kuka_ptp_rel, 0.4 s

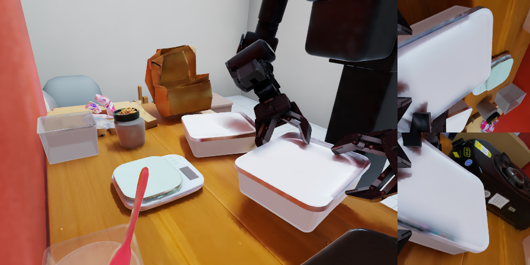R joints 2 -17 44 -111 -51 45 -9, 269 129 93, 28 78 -55, 56 -60 -57, 77. L joints 50 42 13 -122 57 32 -23, 243 239 93, 50 -66 -56, -34 -74 58, 77. Camera 659 462 341, -42 -81 -41, -89 46 2

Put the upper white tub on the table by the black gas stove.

R: PTP_REL {A1 -0.51, A2 -0.22, A3 4.70, A4 5.76, A5 2.20, A6 -6.99, A7 1.95}
R: GRIP(74.0)
L: PTP_REL {A1 -0.33, A2 -1.25, A3 -2.75, A4 5.91, A5 -4.11, A6 -4.64, A7 -4.02}
L: GRIP(73.4)
